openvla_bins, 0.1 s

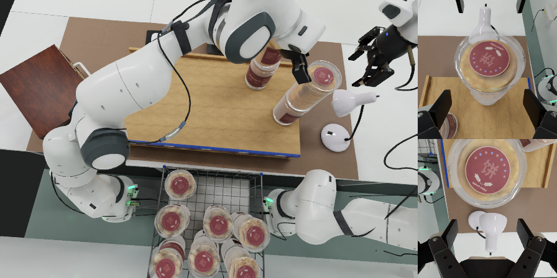R 431 -199 607, -11 26 96, 8 -96 27, 87. L 296 -212 612, 64 26 73, -7 96 -28, 87. Camera 970, 4 -27 -96

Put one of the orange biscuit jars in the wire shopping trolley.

127 131 137 128 128 128 255 129 131 137 128 128 128 255
